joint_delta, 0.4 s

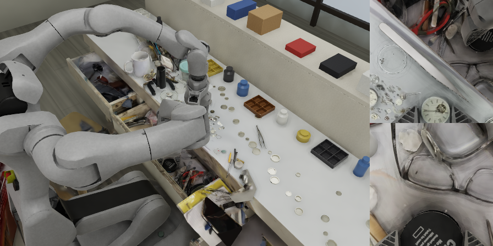R joints 19 -16 -122 -92 115 -42 -23, 436 40 -148, 12 18 -98, 84 -54 0, 62. L joints -40 1 143 -60 -43 -11 -61, 575 31 18, 1 0 -100, -67 74 -1, 31. Camera -51 -752 999, 42 58 -70, 81 -59 0

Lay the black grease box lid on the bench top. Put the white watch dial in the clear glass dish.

R519487507479519491491489 L499497502505496498493493
